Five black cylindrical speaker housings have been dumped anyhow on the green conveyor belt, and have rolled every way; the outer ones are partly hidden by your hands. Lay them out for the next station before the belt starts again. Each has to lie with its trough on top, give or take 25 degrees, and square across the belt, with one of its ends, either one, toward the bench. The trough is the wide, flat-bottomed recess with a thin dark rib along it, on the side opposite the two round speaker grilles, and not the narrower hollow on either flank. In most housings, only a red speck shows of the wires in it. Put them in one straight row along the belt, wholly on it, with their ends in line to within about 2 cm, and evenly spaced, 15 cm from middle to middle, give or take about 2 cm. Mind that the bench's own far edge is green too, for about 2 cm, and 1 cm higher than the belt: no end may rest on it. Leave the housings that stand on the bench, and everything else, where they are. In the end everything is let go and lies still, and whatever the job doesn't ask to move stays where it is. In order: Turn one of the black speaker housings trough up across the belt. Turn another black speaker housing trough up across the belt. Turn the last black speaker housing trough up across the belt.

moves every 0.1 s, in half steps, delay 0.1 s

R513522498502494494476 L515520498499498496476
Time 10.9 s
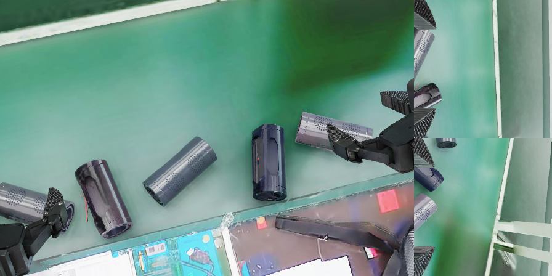C566 R561692353457559568585500553105e595649227 L427690316490558581599498514105e455652186

R526544497503490488476 L532538497496496493476
R534558491503486484480 L548554493493496488479e506500495
R528552490505482483490e547480503 L552556494494496486490e499500496
R521536494504488487500e538484505 L533542493495498490500
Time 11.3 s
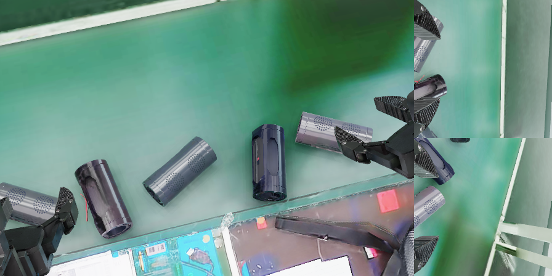C566 R565699354456560567580491560082e599647227 L434697316491560580598492517082e457652186

R517534492503488484500 L533534495493498488500
R514532494506482481500 L535534496494494486500e498500506
R521534494504480478500 L534534498492494483500e492500506
R519534493504480478500 L528532496492496485500
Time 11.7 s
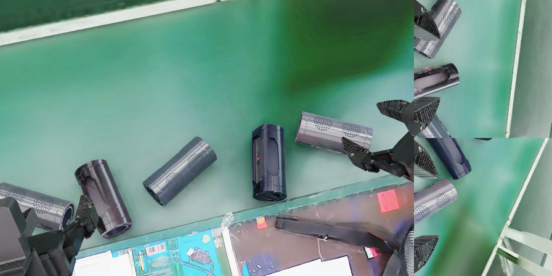C566 R569705353457562565571479567082e606644228 L441705314495564576596483521082e458652186

R514528494506478479500 L521524498494494486500
R512526493506478479500 L521522498492492483500e493502510
R514524496506480479500 L515520500492492483500e482500511
R511522497506480479500 L511518499493496488500
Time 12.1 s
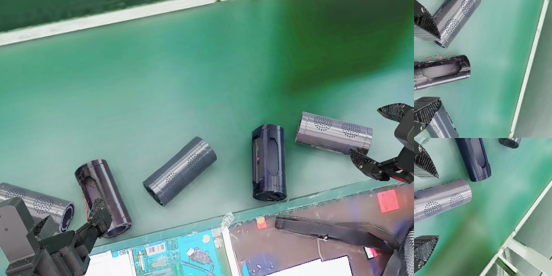C566 R573711352457566562556465576082e611641231 L446710314499569573593473526082e458653188

R511522499506480479500 L513518498492494485500
R511520499506480479500 L515518500492492483500
R509522498508480479500 L512518501494494484500e480500511
R509522498508480479500 L511518499492494483500e469498507
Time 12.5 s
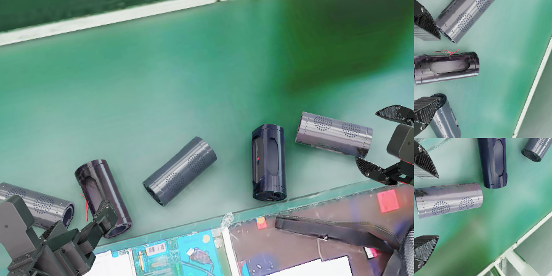C566 R575715352459569559538454580082e615638235 L449714314504572569588464532082e459653191

R505516497504488487500 L501514498493496494500
R502512499502492492500 L506508502498498493500
R500512500502492492500 L508512500497496491500e480498504
R504514499502492492500 L506514500495496490500e472498504
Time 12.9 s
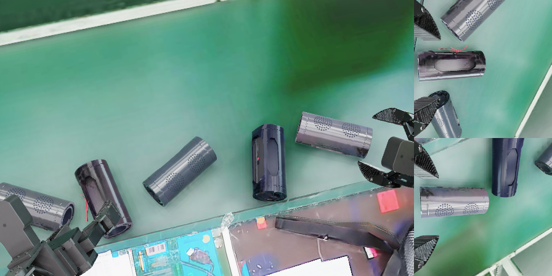C566 R576718351460571558527448581082e616637237 L451717313508574567584459536082e455653192

R500508500501494496500 L502514499496498493500
R502504501 L504514499498498493500
L502514499498498493500e476496503
L501508502e466494501
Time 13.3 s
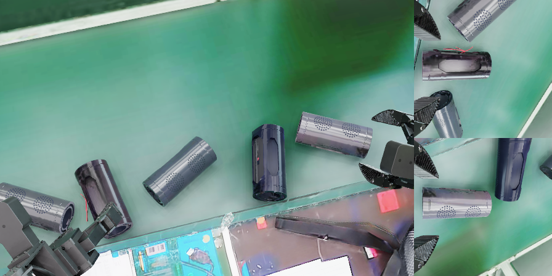C566 R576719351460572557523447582082e617636238 L452720313511575565580455539082e452653193

L498506499
hold
hold
hold
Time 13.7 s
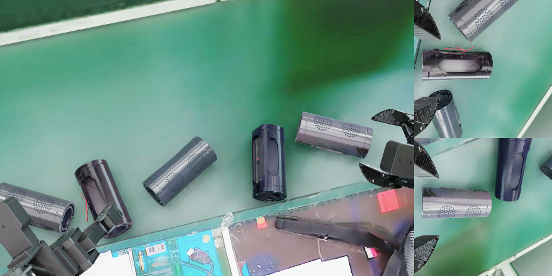C566 R576719351460572557523447582082e616637238 L452720313512575565580454539082e448652194

hold
R492516506498504493500 L500522508
R484530512498508487500 L499544516
R472536517496510484500 L504556528499500498500
R473538521495512482500 L509558540e483496551
R476524518497510489500 L509538532e478494539
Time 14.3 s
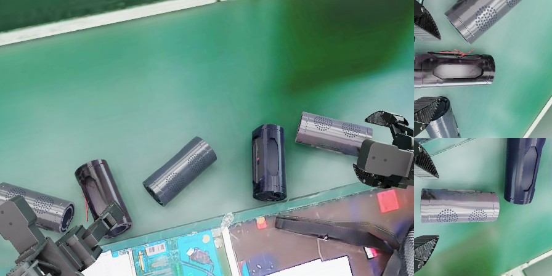C566 R575726354473577557522447582082e611639241 L452729317512575565579453539082e448652198

R477530522 L506530523
R483546530 L507532527
R485542531 L506524523
R486532527 L506514514e486494519
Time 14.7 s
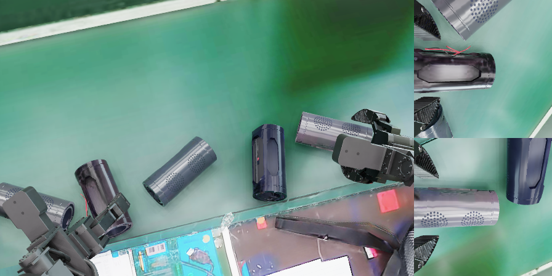C566 R571734359477579558522447582082e604643247 L452736323512575565579454539082e445651206

R492520519 L504506507500500500461e481494509
R493514508 L500504500499500502461
R494506505500500500461 L502502501500500500469
R496502501500500500461 L500502500500500500483
